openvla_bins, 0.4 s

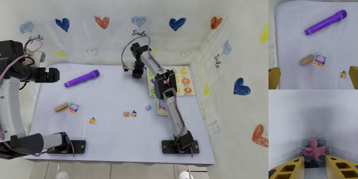R 13 -99 1051, -18 46 87, 10 -87 48, 28. L -407 -61 703, -1 0 100, 100 -1 1, 94. Camera 907, 1 -46 -89

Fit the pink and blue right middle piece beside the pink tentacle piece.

155 152 106 125 137 122 61 128 128 128 128 128 128 255
